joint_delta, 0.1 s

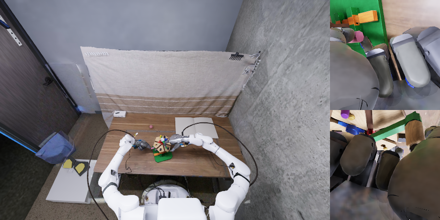R joints 5 -56 -71 -100 -1 28 28, 485 20 236, -35 45 -82, -75 -65 -4, 44, tips -15 -141 238, -15 -191 238, 4 -138 136, 28 -137 128, 36 -151 114. L joints 15 47 43 -82 -10 38 -57, 546 186 114, -51 -74 -44, 49 17 -85, 11, tips -50 157 217, -49 176 219, -24 140 124, -1 144 121, 16 150 113. Camera -42 73 1317, 67 -2 -74, -2 -100 1

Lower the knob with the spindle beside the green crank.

R493502497497492496493499m500500500r500500500l500500500 L500500500500500500500489t500500500
